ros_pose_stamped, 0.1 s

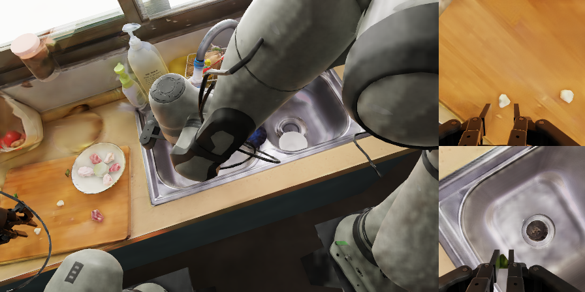R 377 78 80, 12 9 -99, 85 -52 5, 14. L 315 602 59, 0 0 -100, 59 -81 0, 33. Camera -4 -2 807, 46 -2 -89, -28 -95 -12
right_pose: {position: {x: 0.3773, y: 0.0779, z: 0.0797}, orientation: {x: -0.870, y: -0.488, z: -0.074, w: 0.013}}
right_gripper: {position: 0.0145}
left_pose: {position: {x: 0.3149, y: 0.6024, z: 0.0591}, orientation: {x: 0.951, y: 0.309, z: 0.000, w: 0.002}}
left_gripper: {position: 0.0325}

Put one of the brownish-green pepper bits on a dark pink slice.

right_pose: {position: {x: 0.3960, y: 0.1477, z: 0.0795}, orientation: {x: -0.868, y: -0.492, z: -0.067, w: 0.001}}
right_gripper: {position: 0.0000}
left_pose: {position: {x: 0.3149, y: 0.6023, z: 0.0594}, orientation: {x: 0.951, y: 0.310, z: 0.001, w: 0.002}}
left_gripper: {position: 0.0327}
